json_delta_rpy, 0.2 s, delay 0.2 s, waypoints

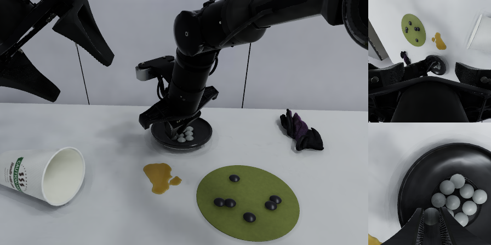R 482 6 36, 32 21 -93, 63 -78 4, 14. L 351 124 203, 20 -59 -78, 21 81 -55, 100. Camera 10 -10 337, 86 -1 -52, 0 -100 1

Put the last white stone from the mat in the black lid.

{"right": {"position": {"x": -0.2, "y": 0.1, "z": 10.5}, "rotation": {"roll": 0.0, "pitch": -0.4, "yaw": -0.2}, "grip": 0.28}, "left": {"position": {"x": 0.2, "y": -0.2, "z": 0.4}, "rotation": {"roll": 0.0, "pitch": -0.1, "yaw": 0.0}}}
